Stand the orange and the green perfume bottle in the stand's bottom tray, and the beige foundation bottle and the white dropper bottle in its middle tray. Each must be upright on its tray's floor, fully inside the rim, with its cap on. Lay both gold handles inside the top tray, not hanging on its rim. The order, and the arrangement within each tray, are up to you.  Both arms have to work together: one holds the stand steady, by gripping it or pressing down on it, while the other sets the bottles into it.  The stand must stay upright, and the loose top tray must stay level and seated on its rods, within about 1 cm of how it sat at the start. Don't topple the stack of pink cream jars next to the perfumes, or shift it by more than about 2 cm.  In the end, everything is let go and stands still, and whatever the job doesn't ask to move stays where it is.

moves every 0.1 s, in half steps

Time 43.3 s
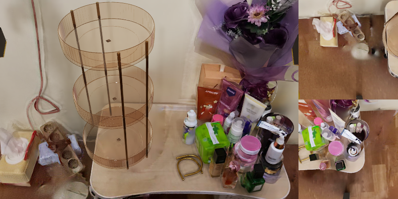C544 R590594370501587548600500499094 L413594376499588547600503496094

R495508508508504497500 L515508513514498499500
R489518517516510497500 L530516524528494496500
R486520521522512496500 L554524526534498497500
R488506527528516496500 L566512529540500497500
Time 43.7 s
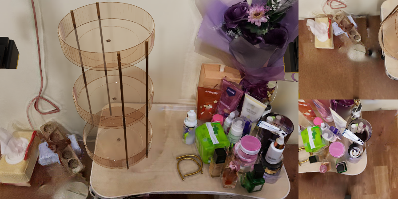C544 R588600371502586550600499498094 L419601376501586550600502494094

R494494529530516496500 L557500532538500499500
R483508533530516496500 L552498530530498498500
R469526535532516498500 L552500526524498498500
R457540535534516497500 L562504519522500498500
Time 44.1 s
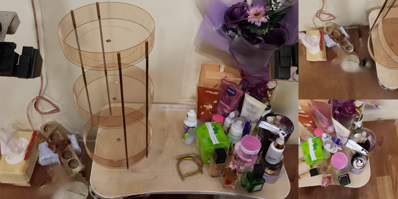C544 R583607373506581558600497494094 L430605377504582558599503489094

R474516532530516498500 L541496515518498497500
R475508536532516498500 L539492509520496496500
R469510539534516497500 L545490509522496496500
R454530534532516498500 L560498501520502496500
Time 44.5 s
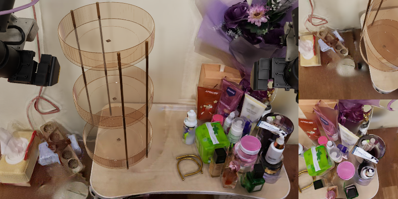C544 R575615376509575565600495492094 L439608376507579561599504484094

R468516527526514500500 L544494505518500495500
R480504530526518500500 L547492506524496494487
R484500527526518502500 L558492501527498492487
R482508521522516500500 L566492499529502492493
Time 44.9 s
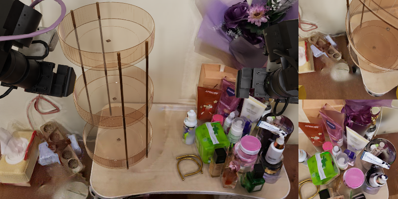C544 R569621379512570570599495488094 L449611374511576564598505478082

R473516518520512500500 L568488503535500489486
R474518522520514500500 L569484507539498487486
R478518522518514501500 L565482507539498487492
R469528520520514500500 L555476510539496483487
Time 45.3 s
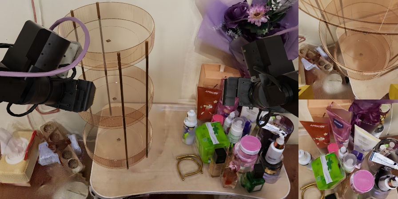C544 R564627380514567573599494486094 L461614371516568571596506472066

R462534521524516500500 L547472510539494483488
R450542522528516498500 L547472506539496481493
R467524521524516500500 L535470509531494484500
R470518522528518502493 L531470508531494482491
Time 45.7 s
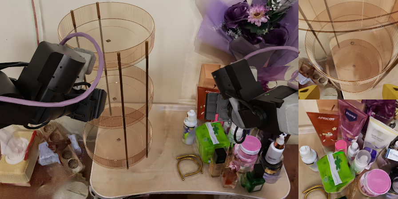C544 R556637380517562576598492485093 L468615370520558579595507470055

R464518525532518502493 L532474504531496482491
R454536524532518500500 L538484497531500484495
R465526517526516500500 L528480500525500484500
R469520520528518504490 L526474502525498482500
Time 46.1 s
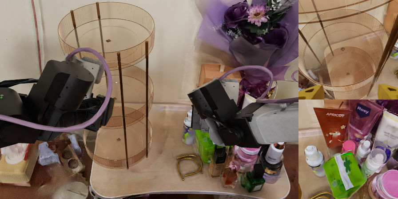C544 R548646382521555581598490481086 L474617368524551583595507468049

R464516523532518504490 L530472502527500482500
R452536522532516502494 L536480493529504482500
R465528513524514500500 L528480498525502484500
R467520519526516502490 L526476500525502484500
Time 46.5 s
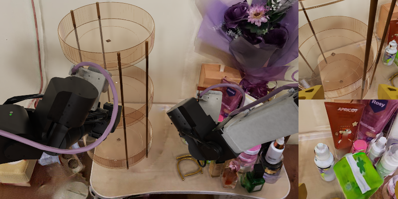C544 R541654383525548584597490478076 L478619367529543586594506465049

R460516525530516504490 L528472500527502482500
R446530528530516502494 L532480496527504484500
R452518526526512504500 L526482496523502486500
R461510535529514506500 L516476503517500489500
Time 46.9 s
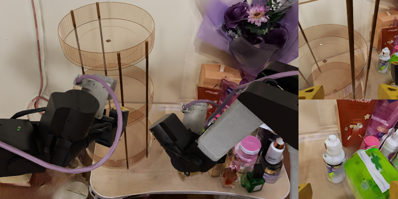C544 R534663386528541587596489474069 L482620365534534588592506462049

R469508539529514506500 L508470505513498489500
R471518540526514504500 L504474506511496491500
R474520532522512500500 L502480504508496493500
R482502521518510503500 L502484504508498493500
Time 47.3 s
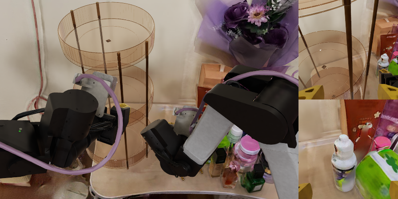C544 R530669390532534589595492469069 L483618366534531589593504463049

R490492525514508503500 L502488502506498496500
R496492526512506501500 L502488502506498496500
R500498528510506499500 L500490502504498496500
R504504526508506497500 L502490502504498496500
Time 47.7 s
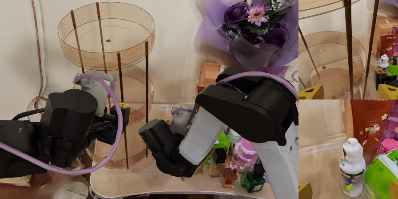C544 R528669393531531590595495469069 L483617366534530589593504463049

R506502526506506498500 L502490502504498496500
R504500526506504498500 L502490502504498496500
R502500524506504498500 L502490502504498496500
R502502522 L502490502504498496500
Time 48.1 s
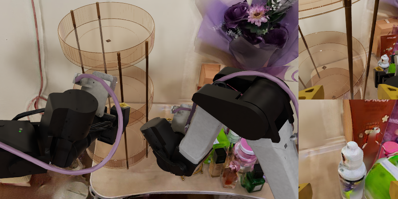C544 R529670395533530590594494467069 L483617366534530589593504463049

R501502518 L502490502504498496500
R499498514 L500490502
R499498510 L500494500
R499498508 L500496500
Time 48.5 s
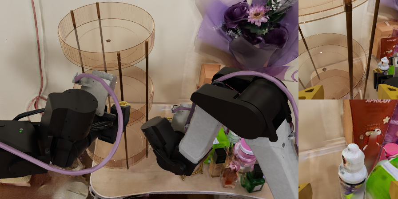C544 R529670396533529590594494467069 L483617366534529590593504464049

R499500508 L500496500
R498500506
R498500506
R498500506
R498500506
R498500506
R500500506
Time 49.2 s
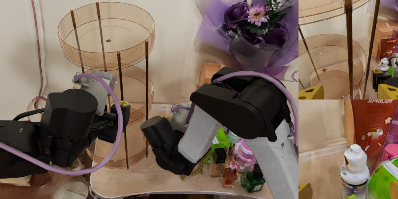C544 R529670397533529590594495467069 L483616366534528590593503464049

R504500504
R504500502
R504498502
R504498502
R504498502
R504498502
R504498502
R504498502
R504498502
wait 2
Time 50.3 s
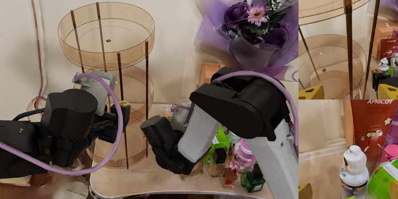C544 R529670397534528590594494467069 L483616366534528590593503464049

hold
hold
hold
R503504518502498500500 L505500510502504500500
R507510538506496498500 L512502519502506498500
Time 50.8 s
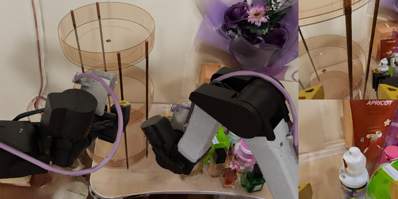C544 R530671399535527590594494466069 L483616366534528590593503464049

R512514545508496497500 L518500531502506498500
R510514545508494499500 L525502540502506498500
R501506540508492501500 L530504546502506500500
R495500539508490503500 L532496548504506496500
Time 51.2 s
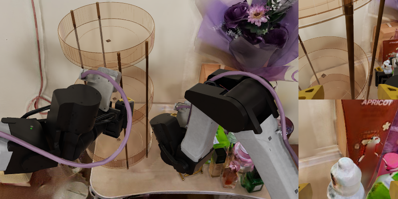C544 R534674405537523590593492463069 L485619372533528590593505464049

R495500533508490503500 L532490546504506494500
R498502528506490504500 L529486542503506492500
R498504524504492502500 L527484536503506492500
R498504520504492502500 L522488530502506494500
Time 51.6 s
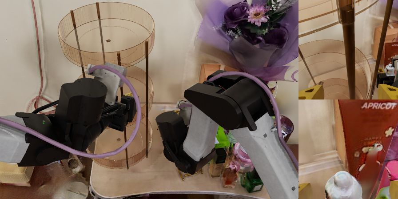C544 R537675409538520590593492463069 L487620377534528590593505463049

R491502515504492504500 L518498519500502494500
R490502507502492504500 L511506509498500496500
R488502505500492504500 L508504505
R486500503500492504500 L508502503
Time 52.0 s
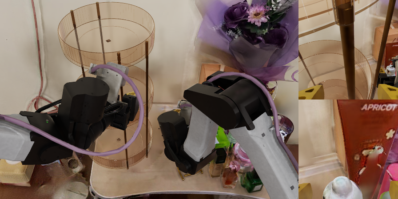C544 R537675410538519591593493463069 L488621378534528590593505464049

R486502503498492504494 L506500506498500496494
R488502503498492504494 L506500506498500496494
R486502503498492504489 L504500506498500496489
R488502503498492504489 L504500506498500496489
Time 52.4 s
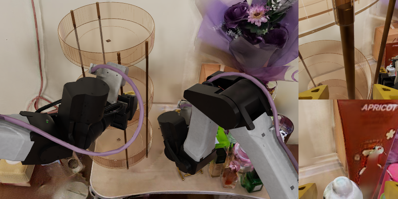C544 R537675410538519591593493463057 L488621378534528590593505464037

R488502503498492504489 L504500506498500496489
R488502503498492504489 L506500506498500496489
R488502503498492504489 L506502506498500496489
R488502503498492504489 L506500504498500496489
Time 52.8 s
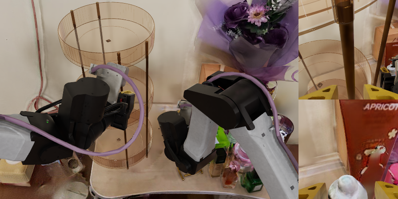C544 R536675410536519591593493464041 L488621378534528590593505464021

R490500503498494502489 L506500504498500496489
R494500500500496502489 L506498504498500496490
R496500500500498500489 L506498506498500496492
R496500500500498500494 L504498506498500496494
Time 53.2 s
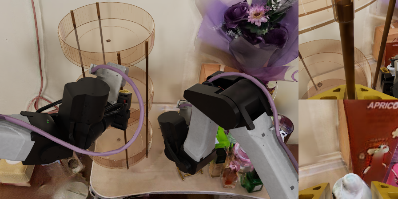C544 R536676410535520591594494465036 L488621378534528590593505464006

R496500500500498502494 L506498504498500496495
R496500500500498502494 L506498504498500498495
R496500500500498502504 L506498504500502500495
L504498506500500500495
R494476498496494502500 L504498504500500500504
R492454497494490502500 L506498504
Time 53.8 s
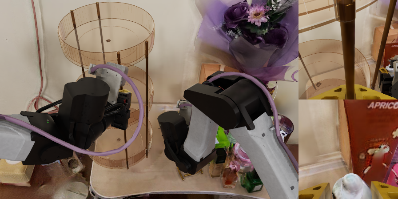C544 R536675410534521592594493467036 L488621378534528590593503464005

R482428499494478502500 L504502506
R476402506496470504500 L504504506
R475400510500468504500 L504506506
R473400510502460500500 L504512504
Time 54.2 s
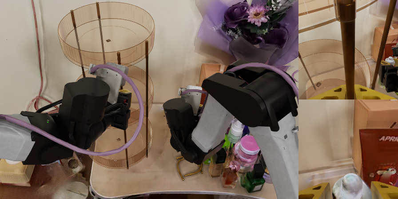C544 R533663411521524595598496480036 L488621378534528590593503464005

R472404504502454498500 L504518504
R474410500504448496500 L502518504
R472406500508444497500 L502518504
R470410500510442499500 L500518502
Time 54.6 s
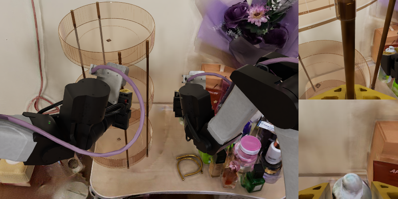C544 R531652412499524597600496502036 L488621379534527590593503464005

R468414496512442501500 L500518502
R465418495514440501500 L500518502
R465418491516440503500 L500518502
R467422491518448503500 L500518502
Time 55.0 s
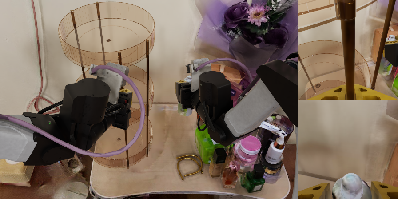C544 R530643413474521594596497527036 L488621379534526590593503464005

R467424489520454504500 L500518502
R469426488521460506500 L500518502
R473424490523464508500 L502518500
R475402494529460514500 L502518500
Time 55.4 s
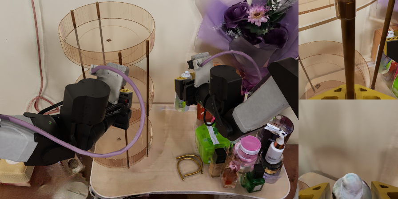C544 R527640413457518589590498544036 L488621379534526590593503464005

R476380496535456517500 L502518500
R474378496540452521500 L500518500
R471378494544448523500 L500518498
R469384488544448527500 L500518498
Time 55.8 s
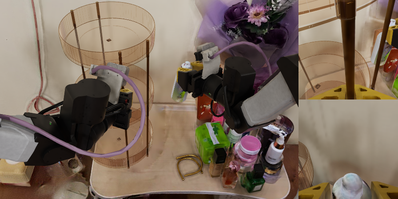C544 R527630414440505580580500560036 L488621379534526591593503464005

R471398484540448527500 L500518498
R473414482534448527500 L500518500
R475416482532448526500 L500518500
R475412482530446524500 L500518500
